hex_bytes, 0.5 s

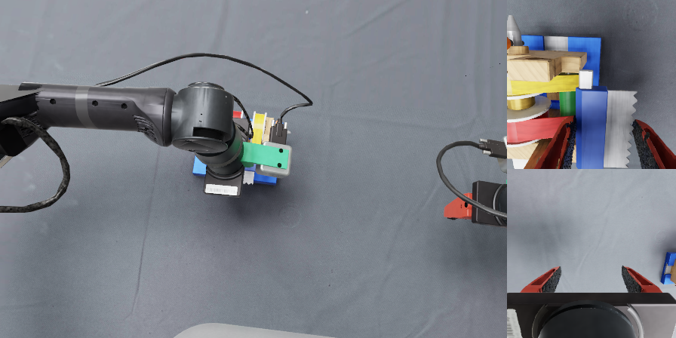R 299 734 100, -18 98 2, -98 -18 11, 80. L -29 808 186, 12 99 -1, -12 1 -99, 40. Camera 921, 0 97 22, 100 0 0

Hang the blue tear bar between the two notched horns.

8008008008008008002DD8057BE7FD800800800FFF
